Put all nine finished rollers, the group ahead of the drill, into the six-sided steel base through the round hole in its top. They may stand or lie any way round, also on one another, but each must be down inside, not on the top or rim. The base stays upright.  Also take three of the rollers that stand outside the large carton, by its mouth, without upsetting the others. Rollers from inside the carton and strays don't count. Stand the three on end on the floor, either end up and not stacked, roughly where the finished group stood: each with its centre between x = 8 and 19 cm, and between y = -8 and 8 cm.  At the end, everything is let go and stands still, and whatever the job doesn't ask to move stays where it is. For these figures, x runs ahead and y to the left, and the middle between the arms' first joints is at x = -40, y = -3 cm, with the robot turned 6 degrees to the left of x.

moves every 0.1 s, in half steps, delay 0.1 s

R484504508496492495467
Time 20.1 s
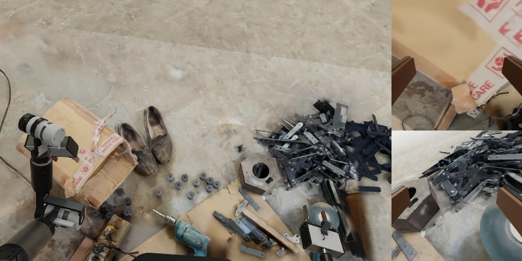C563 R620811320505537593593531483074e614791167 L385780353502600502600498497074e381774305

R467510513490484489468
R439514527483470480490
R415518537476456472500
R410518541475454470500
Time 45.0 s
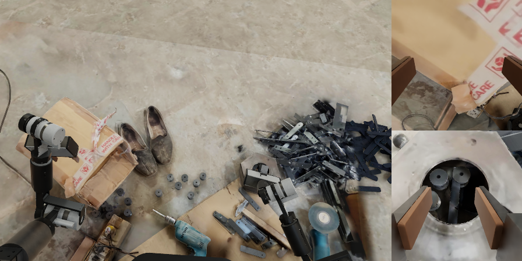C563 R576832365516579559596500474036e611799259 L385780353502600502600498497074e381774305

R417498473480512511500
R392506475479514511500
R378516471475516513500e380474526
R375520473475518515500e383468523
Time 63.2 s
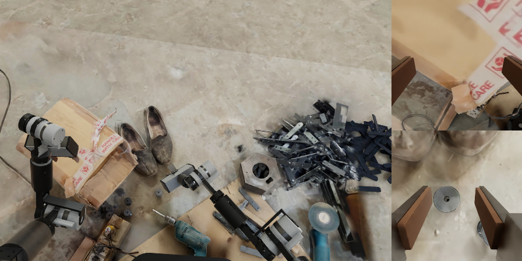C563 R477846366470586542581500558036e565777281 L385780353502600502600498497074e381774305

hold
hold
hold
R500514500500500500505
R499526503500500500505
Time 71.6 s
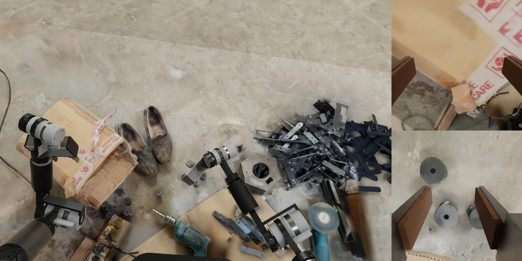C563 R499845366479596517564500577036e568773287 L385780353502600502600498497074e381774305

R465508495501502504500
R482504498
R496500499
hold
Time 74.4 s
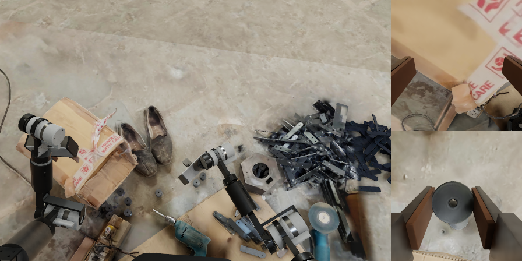C563 R500837365479596520571501570030e570774286 L385780353502600502600498497074e381774305

R629486507497542499490
R637490504495544497490e582534493
R635490505496542499490e579526496
R635492507497542497490
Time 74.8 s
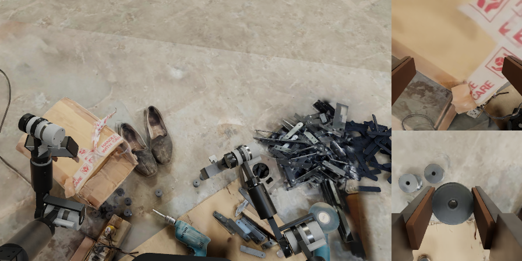C563 R528833366487597522590502544030e585782284 L385780353502600502600498497074e381774305

R635492505495546497490
R635496505496544499490
R635500505497540499490
R618502505497536499490
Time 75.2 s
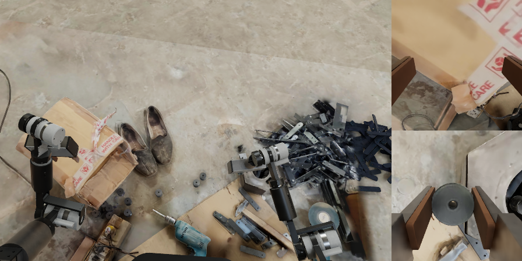C563 R557832367496597522599501512030e598786281 L385780353502600502600498497074e381774305

R601504504497532499490
R568502502497522499490
R540500501497514499490
R519500500500506500490
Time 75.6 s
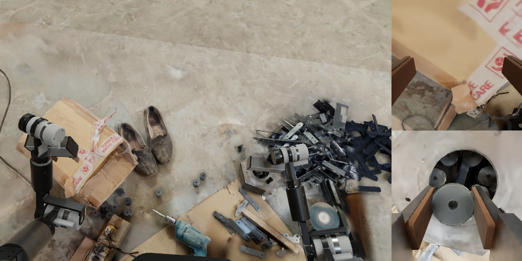C563 R576832368502598520600500491030e606788280 L385780353502600502600498497074e381774305

R504500501
hold
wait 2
R503520503
R502540506497500499490
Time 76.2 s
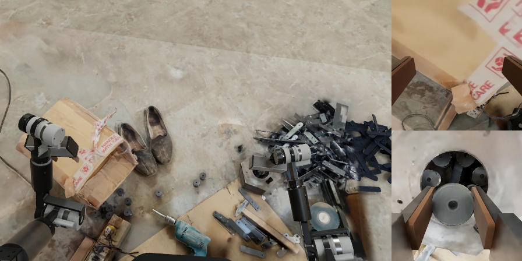C563 R577833368502598521599500489030e606788280 L385780353502600502600498497074e381774305

R503554508
R502560512
R501550508
R500536506
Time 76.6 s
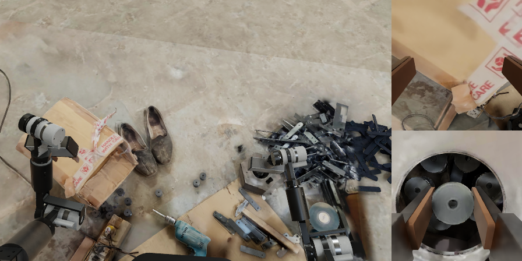C563 R578844371502598520599500489030e606788279 L385780353502600502600498497074e381774305

R501518502
R499504498
hold
hold
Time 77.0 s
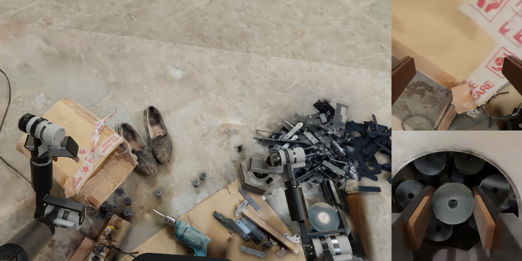C563 R578848371502598519599500489030e606788279 L385780353502600502600498497074e381774305

R500500500500500500514
R500500500500500500507
hold
hold
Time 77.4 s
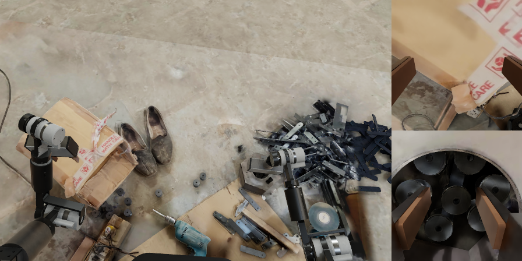C563 R578848371502598519599500489037e606788279 L385780353502600502600498497074e381774305

hold
hold
hold
R501480496
R499460492
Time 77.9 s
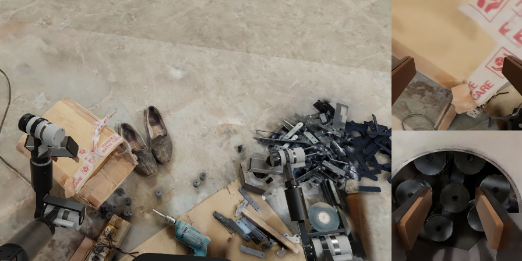C563 R578847371502598519599500490036e606788279 L385780353502600502600498497074e381774305

R496436487
R494416483
R465444491
R438474498
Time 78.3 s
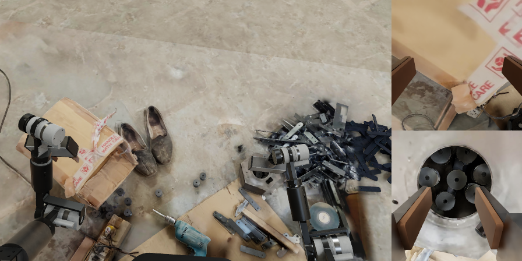C563 R576833367502598519599500489036e604787280 L385780353502600502600498497074e381774305

R402492497498496501500
R374506501496494501500
R367516501
R369524500498496501500
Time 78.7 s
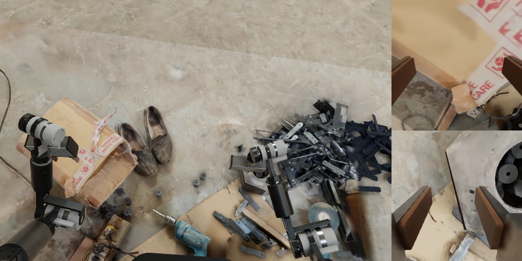C563 R553833367502598518600500492036e591783284 L385780353502600502600498497074e381774305

R371536499496494501500
R375544498
R391540497497496499500
R408536497
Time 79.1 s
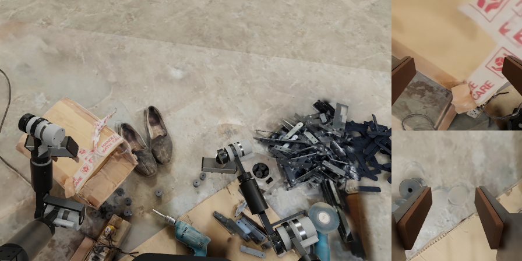C563 R526842367501599516600500495036e574776286 L385780353502600502600498497074e381774305

R439524500
R464512500498498501500
R483504499
R496498499
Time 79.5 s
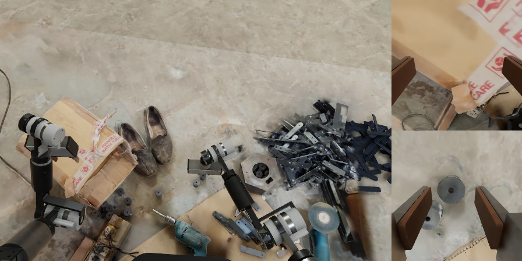C563 R514847367501599515600500496036e564768289 L385780353502600502600498497074e381774305

hold
hold
R500514500500500500505
R500526500500500500505
R500534500
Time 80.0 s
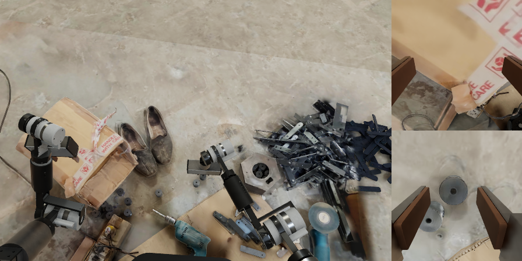C563 R514849367500599515600500496040e564768289 L385780353502600502600498497074e381774305

R500542500
R499534498
R499522498
R500510500
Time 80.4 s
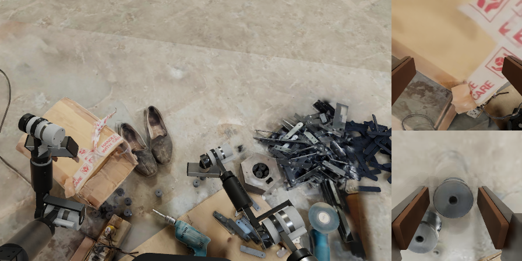C563 R514856367500599515600500496041e563767289 L385780353502600502600498497074e381774305

hold
hold
hold
R500500500500500500479
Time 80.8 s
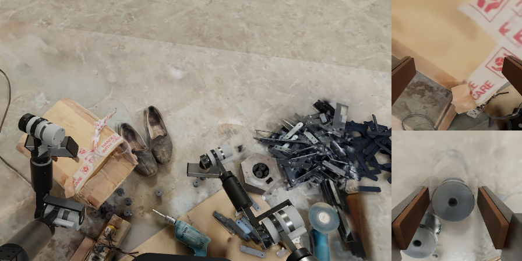C563 R514857367500599515600500496041e562766289 L385780353502600502600498497074e381774305

R500500500500500500479
R500500500500500500491
R500500500500500500491
R500500500500500500491
R500482500
R500462500
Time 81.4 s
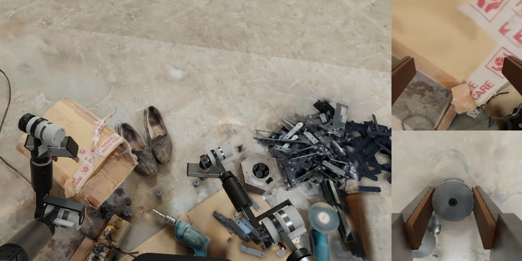C563 R513856367500599515600500496030e563766289 L385780353502600502600498497074e381774305

R504432501
R509408501
R542426500511496501490
R575446498520492502490
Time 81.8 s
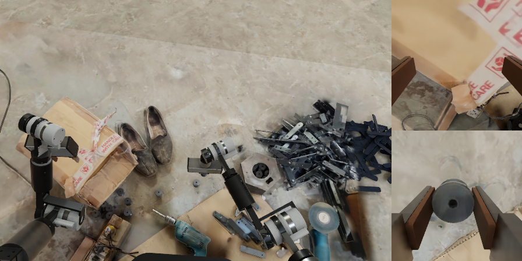C563 R516840367500599516600500497030e567771288 L385780353502600502600498497074e381774305

R606468494522490503490
R623478494526488502490e626582447
R630486490528490501490e630572441
R632490491528490501490
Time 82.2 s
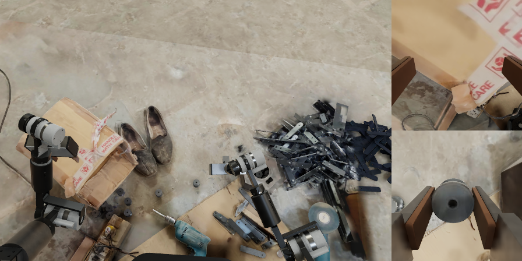C563 R539832366496594535600502506030e589788276 L385780353502600502600498497074e381774305

R632498491526488502490
R630504492525488500490
R613506491521492499490
R596506491517494501490
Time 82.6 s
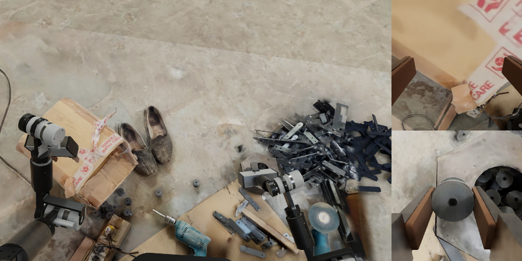C563 R566830365491584553599501516030e615798261 L385780353502600502600498497074e381774305

R567504492513496500490
R542504494506498500490
R518502498
R506502498
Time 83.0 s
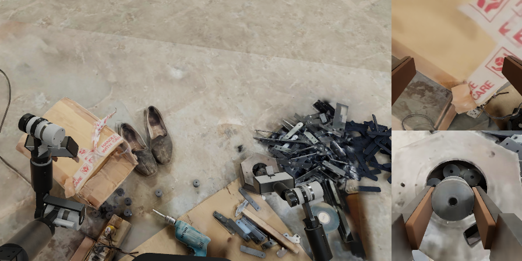C563 R578831364489580559598500519030e628800252 L385780353502600502600498497074e381774305

hold
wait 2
R498518513
R496534525
R494546532
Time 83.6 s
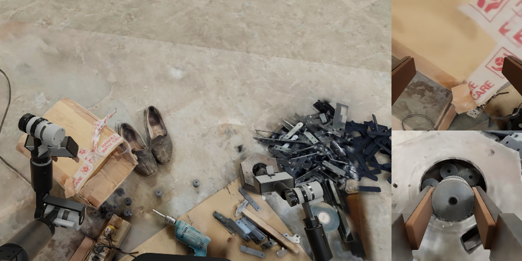C563 R578834366489580559598500519030e628800252 L385780353502600502600498497074e381774305

R491556537
R493546530
R495534523
R498516511
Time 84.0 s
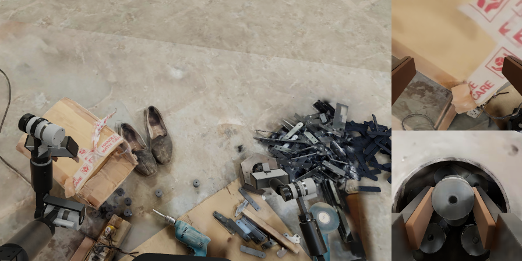C563 R577844373489580559598500519030e625799255 L385780353502600502600498497074e381774305

hold
hold
hold
R500500500500498500514
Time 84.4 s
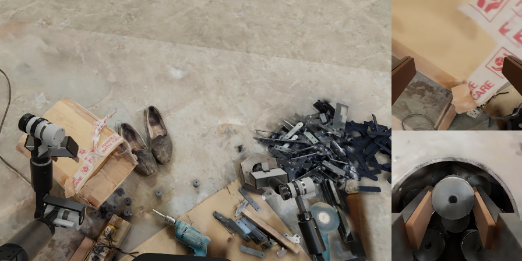C563 R577845374489580559598500519030e624799255 L385780353502600502600498497074e381774305

R500500500500498500507
hold
hold
hold
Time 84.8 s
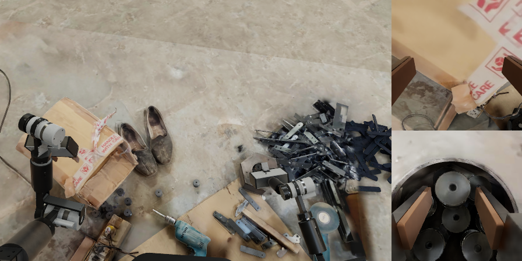C563 R577845374488580559598500519037e625799255 L385780353502600502600498497074e381774305

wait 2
R501484489
R503468478
R507446464
R509430451
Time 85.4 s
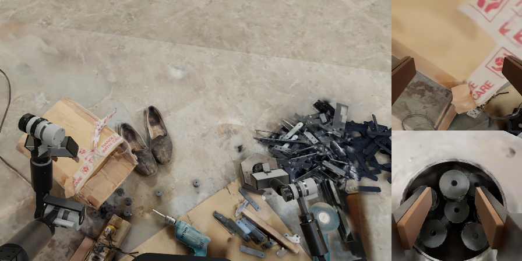C563 R577840370488580559598500520037e625799254 L385780353502600502600498497074e381774305

R487448462497500499500
R464468474493500498500
R421488485485500499500
R388506494478498497500
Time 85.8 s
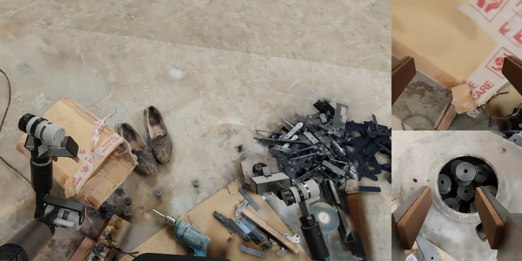C563 R572831362489583555598500519037e623799256 L385780353502600502600498497074e381774305

R372510497477496495500
R368514496475498496500
R369524494475498496500e377464554
R372530495475498494500e379456549
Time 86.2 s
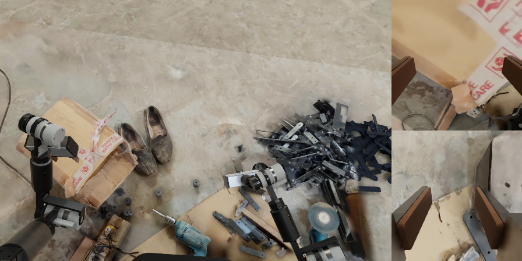C563 R545835361492592538598500521037e600794270 L385780353502600502600498497074e381774305

R371534493473498494500
R373534494475498496500
R392530492480498496500
R409524493482498498500
